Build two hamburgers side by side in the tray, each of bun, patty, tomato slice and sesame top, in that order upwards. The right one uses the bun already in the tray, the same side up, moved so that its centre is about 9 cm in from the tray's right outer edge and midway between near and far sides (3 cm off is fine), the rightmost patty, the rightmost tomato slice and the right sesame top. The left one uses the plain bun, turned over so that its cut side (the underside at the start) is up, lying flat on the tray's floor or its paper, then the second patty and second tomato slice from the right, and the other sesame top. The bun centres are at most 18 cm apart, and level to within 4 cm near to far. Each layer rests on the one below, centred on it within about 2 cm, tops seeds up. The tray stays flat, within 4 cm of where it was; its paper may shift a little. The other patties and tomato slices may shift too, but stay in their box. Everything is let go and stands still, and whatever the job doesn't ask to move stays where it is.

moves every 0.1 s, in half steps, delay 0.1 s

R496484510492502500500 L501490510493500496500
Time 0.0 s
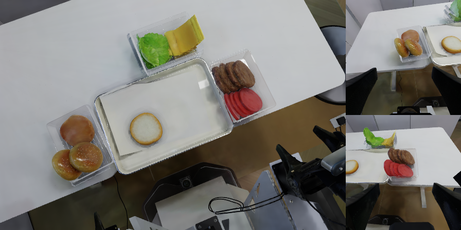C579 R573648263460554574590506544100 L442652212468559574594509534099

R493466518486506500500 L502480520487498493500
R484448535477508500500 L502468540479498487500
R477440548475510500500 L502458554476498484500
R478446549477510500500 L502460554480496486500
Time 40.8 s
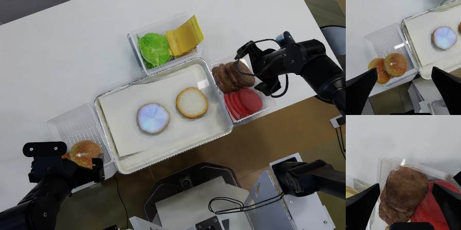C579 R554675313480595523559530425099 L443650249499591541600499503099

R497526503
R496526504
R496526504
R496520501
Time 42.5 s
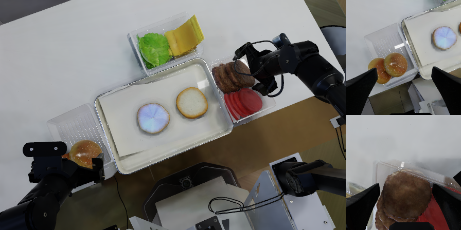C579 R554679314480596522559529425099 L443650249499591541600499503099

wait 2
R500500500499500501476
R500500500499500501476
R500500500500500500486
R499500499500500500486
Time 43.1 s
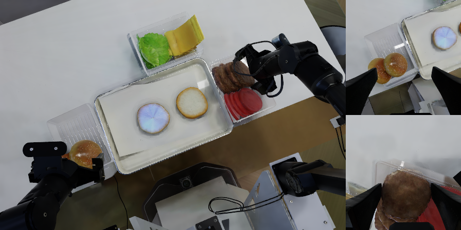C579 R553679314480596521559529425090 L443650249499591541600499503099

R500500500500500500486
R500498500
R501500499
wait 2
R501476499
R501454499
R499426499
R497408500503498500490
R490402493509492494490
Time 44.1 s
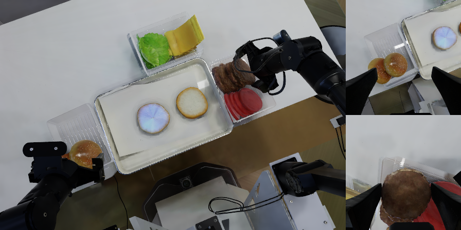C579 R552672314479595521559530425090 L443650249499591541600499503099

R485404484513488488490
R472424477519480482490
R464442474524476479490
R459456472529472478490
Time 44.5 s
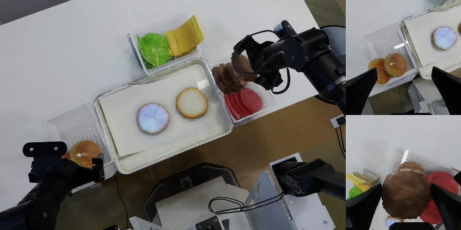C579 R547661311483595526570530435090 L443650249499591541600499503099

R458462474531472481490
R458470477533470482490
R458476479533470482490
R456482481533470482490
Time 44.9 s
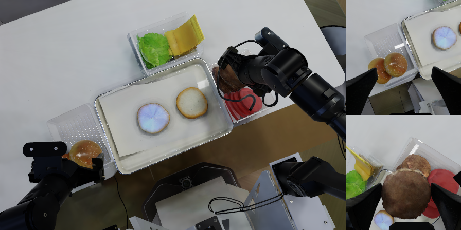C579 R539658306488592538584529455090 L443650249499591541600499503099

R455486482533470482490
R454494481533468482490
R452498482531468484490
R451506481531466484490
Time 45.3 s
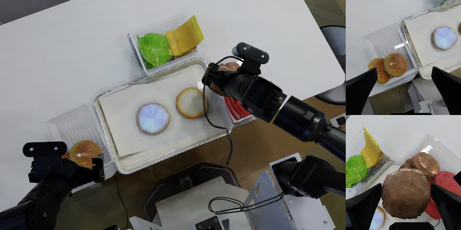C579 R531658301489586549594525477090 L443650249499591541600499503099

R449512479529466484490
R449526479527466482490
R451532481526466481490
R451536481526464481490
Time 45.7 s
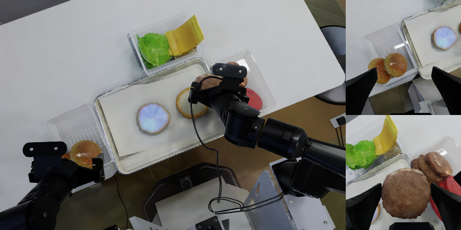C579 R522663297486580558599516501090 L443650249499591541600499503099

R449536482527464482490
R458540488523472486490
R469538494517480492490
R479534498513486496490
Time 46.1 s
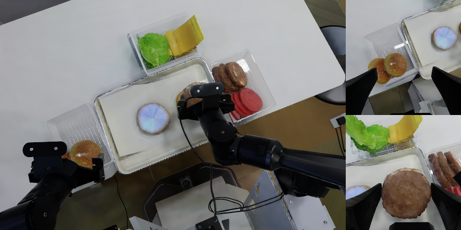C579 R515671293482575564598506520090 L443650249499591541600499503099

R484528501511490497490
R491522503509496497490
R493516504
R497514506
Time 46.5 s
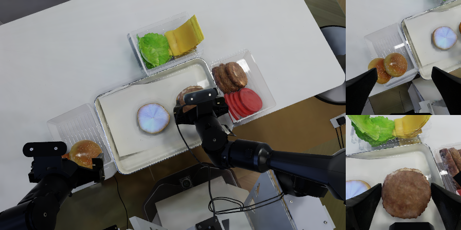C579 R514676293481573566597504524090 L443650249499591541600499503099

R499512504
R499512504
R499512504
R499510504
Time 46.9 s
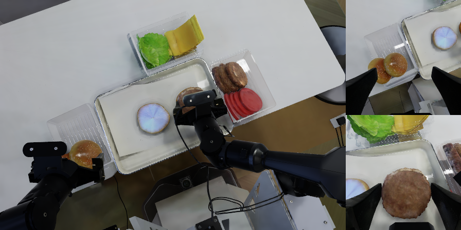C579 R514679293481573566597503524090 L443650249499591541600499503099

R500502506
R500498506
R500496506
R500494506
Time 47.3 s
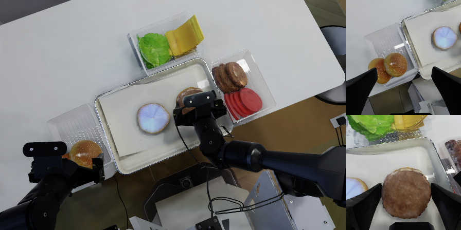C579 R514680293481573566597504524090 L443650249499591541600499503099

R500494506
R500494506
R500494506
R500494506
R500494506
R500496506
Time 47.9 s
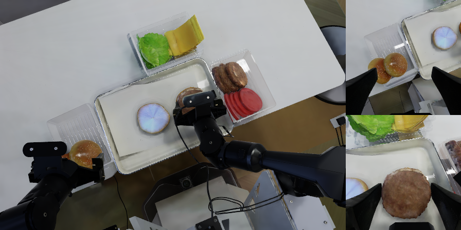C579 R513680293480572566597504525090 L443650249499591541600499503099

R501498504
hold
hold
hold
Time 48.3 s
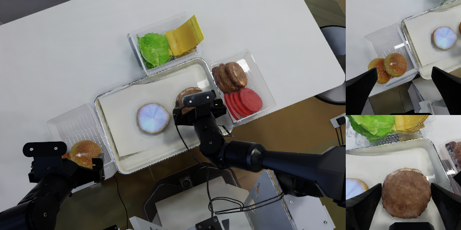C579 R513680293480572566597504525090 L443650249499591541600499503099

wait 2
R501498501500500500514
R501498501500500500511
R500498500500500500508
hold
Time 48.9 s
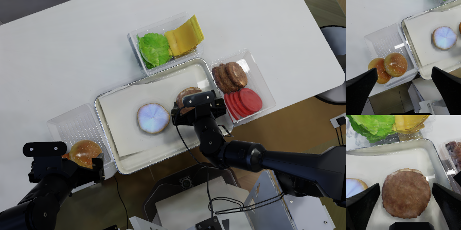C579 R513680293480572566597504525099 L443650249499591541600499503099

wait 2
R501474501
R500450503
R507416507497504503500
R517394512493510504500
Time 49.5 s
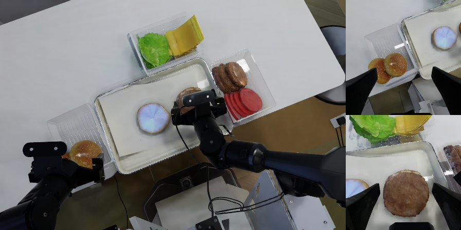C579 R513674293480572566597503525099 L443650249499591541600499503099

R539410518481520510500
R556436521473526512500
R565468524469530516500
R563484525467532518500
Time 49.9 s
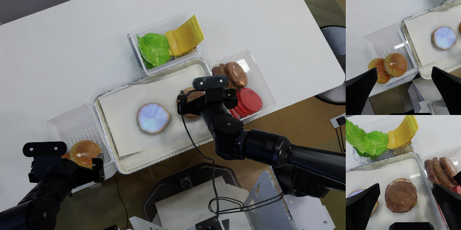C579 R521663297485579559599511510099 L443650249499591541600499503099

R562492527470532521500
R559494527471532522500
R556496526473532524500
R552496525474532525500
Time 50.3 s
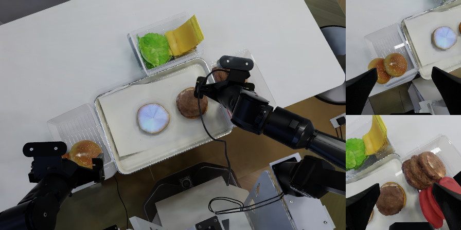C579 R532664301489588547597519487099 L443650249499591541600499503099

R548496526477532528500
R545494526480532531500
R545496529481532532500
R543498530484532532500
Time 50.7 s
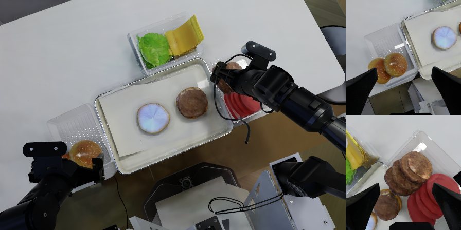C579 R542666305486592536589527464099 L443650249499591541600499503099

R524496522491522522500
R521498519495520521500
R522500520495520521500
R526502522495520521500
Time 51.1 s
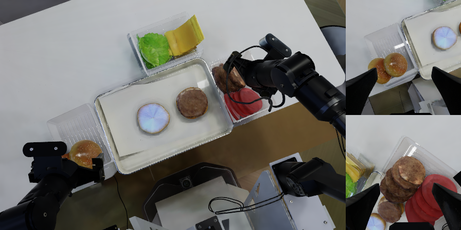C579 R548667308481593531580533450099 L443650249499591541600499503099

R517498517497514517500
R508502517500510511500
R503506517501508510500
R503512517500508508500
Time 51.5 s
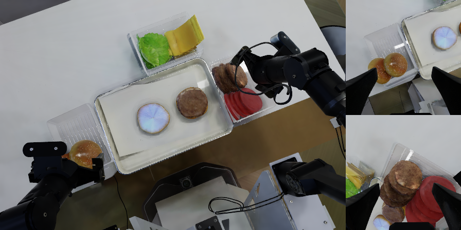C579 R550667310478593530574536443099 L443650249499591541600499503099

R503514517500508508500
R503514517501508507500
R503514517503506509500
R501510516503506509500
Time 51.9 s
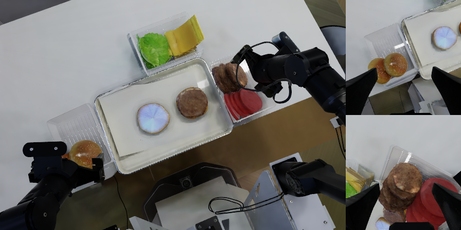C579 R551670311476593529571537440099 L443650249499591541600499503099

R500506514503504506500
R497500511
R498500510
R498498510
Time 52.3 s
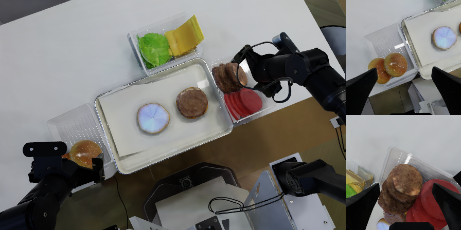C579 R551671311475593529570538439099 L443650249499591541600499503099

R498498510
R498498510
R498498510
R498498510
R498498507
R499500504
hold
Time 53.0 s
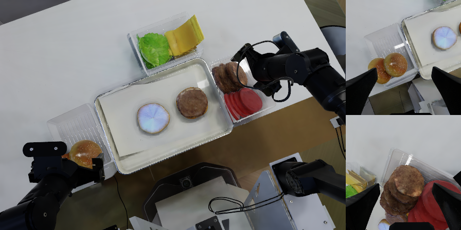C579 R551671312475592531569539439099 L443650249499591541600499503099

hold
hold
R499506501501498499500
R496512504503498497500
R496510504
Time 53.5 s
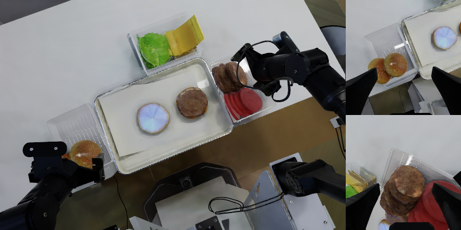C579 R551671313475592531569540439099 L443650249499591541600499503099

R494510503503498494500
R494512503503496494500
R496510501503498494500
R496512504503498494500
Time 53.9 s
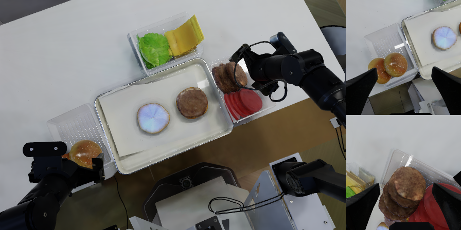C579 R550673313476592532570539440099 L443650249499591541600499503099

R496514504504496493500
R496512504503496494500
R496512504503498494500
R496514504
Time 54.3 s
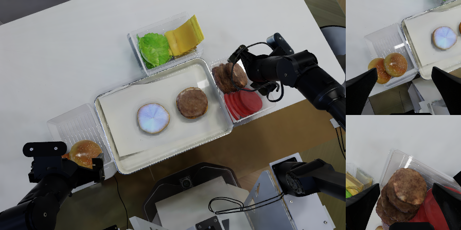C579 R550675314478592533572538442099 L443650249499591541600499503099

R496510501
R494512503
R496512504
R496512504
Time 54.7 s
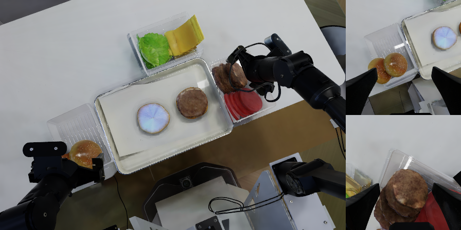C579 R549677315479592533572538442099 L443650249499591541600499503099

R496512504
R496514504
R496512504
R496506501
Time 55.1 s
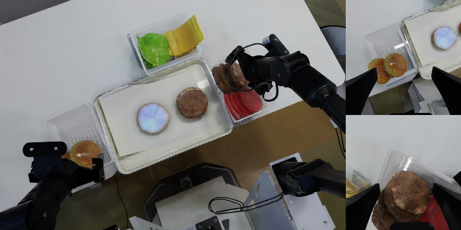C579 R549680316479592533572538441099 L443650249499591541600499503099

hold
hold
hold
hold
hold
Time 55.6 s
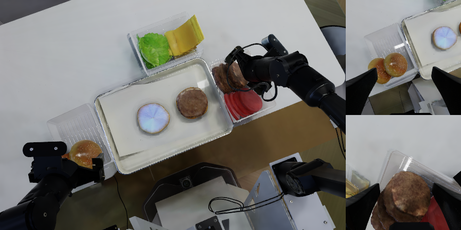C579 R549680315479592533572538442099 L443650249499591541600499503099

hold
hold
hold
R500500500501498499472
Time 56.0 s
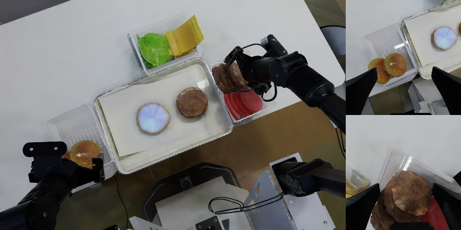C579 R549680315479592533572537442099 L443650249499591541600499503099

R500500500501498499472
R500500500500500500485
R500500500500500500488
R500500500500500500488
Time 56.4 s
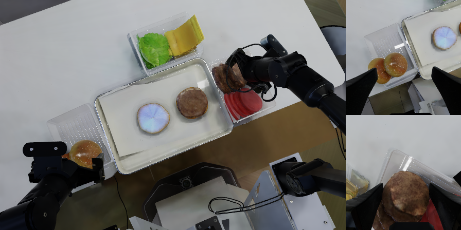C579 R549680315480592534573537443085 L443650249499591541600499503099

R500500500500500500488
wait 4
R501478499
R501456499
R499432499
R494412500
R483408491503492497490
R472412483503486494490
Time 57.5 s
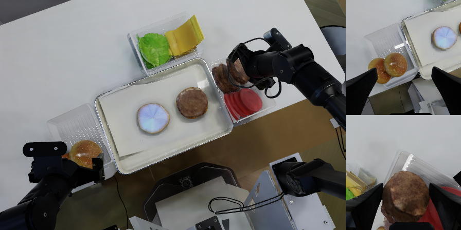C579 R547669316480592533574537443085 L443650249499591541600499503099

R452430468506478489490
R440446461507472485490
R450464465507478487490
R447470468510478487490
